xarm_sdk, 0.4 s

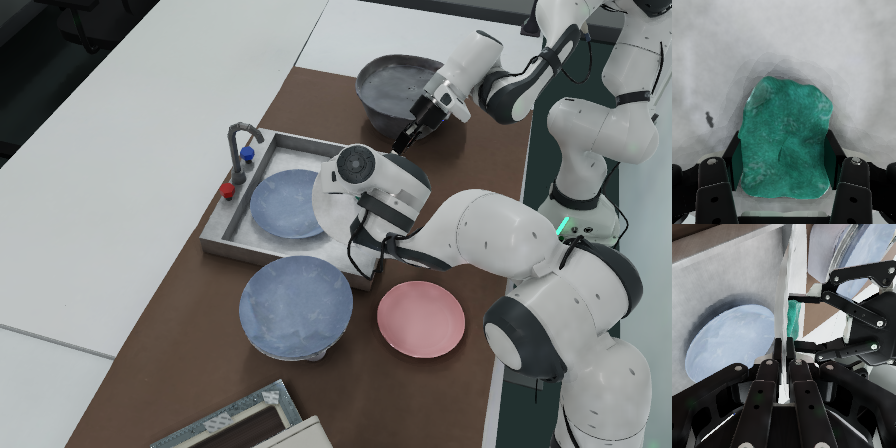R 466 -161 241, 46 58 -67, 2 75 66, 6. L 497 -112 200, 5 -62 -79, 87 -36 34, 57. Camera 301 799 1192, 19 -60 -77, -96 -29 0
right.set_servo_cartesian([465.8, -161.2, 241.2, 135.4, 19.2, 160.2])
right.set_gripper_position(58)
left.set_servo_cartesian([496.9, -112.4, 200.2, 156.5, 31.0, 54.6])
left.set_gripper_position(549)

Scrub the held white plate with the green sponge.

right.set_servo_cartesian([465.3, -158.0, 240.1, 135.4, 18.8, 160.3])
right.set_gripper_position(0)
left.set_servo_cartesian([519.0, -73.7, 167.8, 157.7, 30.1, 56.2])
left.set_gripper_position(162)
